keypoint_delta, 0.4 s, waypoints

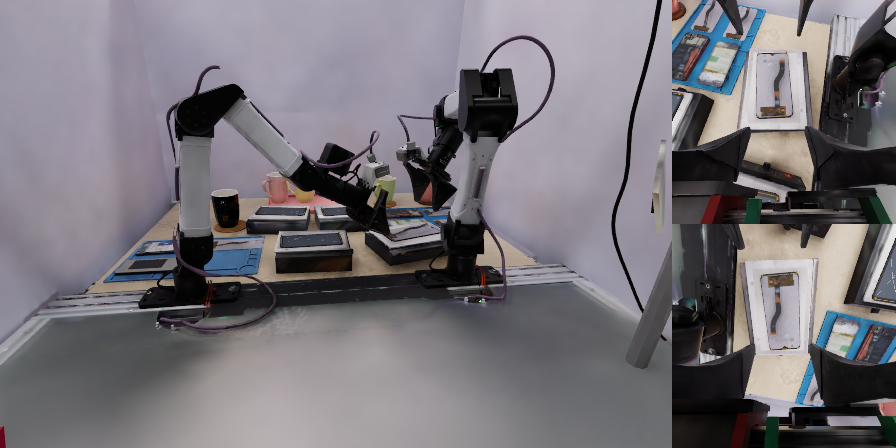R 246 278 890, -51 84 -19, -33 2 95, 85. L 112 319 828, 84 46 29, 34 -2 -94, 85. Camera 419, 0 36 93, 100 0 0

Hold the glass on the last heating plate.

R500500500501500495498501503 L525515516510484509499481515
